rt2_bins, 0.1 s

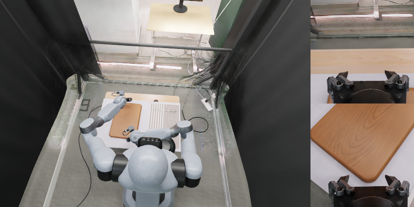R 317 177 45, 28 20 -94, 58 -82 0, 88. L 704 296 50, 59 1 -81, 2 -100 0, 90. Camera -84 -15 1417, 48 1 -88, 7 -100 3

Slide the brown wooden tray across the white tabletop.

0 128 126 124 127 129 128 4 126 128 123 128 129 128 0
